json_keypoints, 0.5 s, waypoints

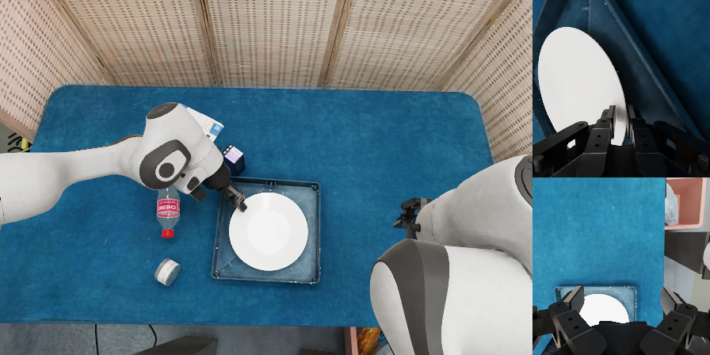R 331 -242 301, 1 0 -100, -100 -2 -1, 85. L 465 83 40, -31 -46 -83, 47 68 -56, 13. Camera 216 -14 875, 37 4 -93, 10 -99 0
{"right": {"points": [330.6, -241.9, 421.1, 383.9, -240.9, 301.5, 279.0, -242.8, 300.8]}, "left": {"points": [502.8, 138.4, 139.5, 473.1, 94.0, 30.7, 457.6, 71.4, 49.3]}}

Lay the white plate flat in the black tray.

{"left": {"points": [502.6, 138.0, 139.3, 475.6, 97.6, 27.2, 454.6, 66.8, 52.5]}}
